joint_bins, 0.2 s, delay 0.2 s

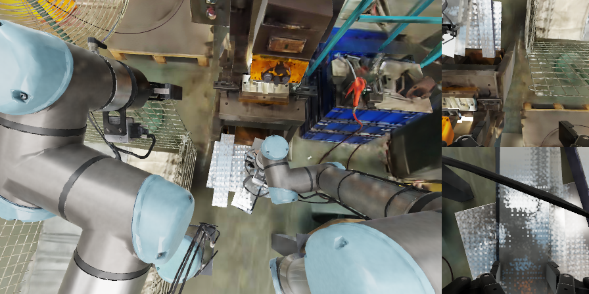R joints 103 -77 143 -156 -89 34, 317 -16 53, 0 2 -100, 36 93 2, 61. L joints 72 -127 111 -103 -83 -15, 370 285 529, 50 -2 -86, 2 100 -2, 87. Camera 109 100 931, 33 6 -94, 8 -100 -4

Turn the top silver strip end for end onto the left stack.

128 128 128 128 128 128 117 128 128 128 128 128 128 254
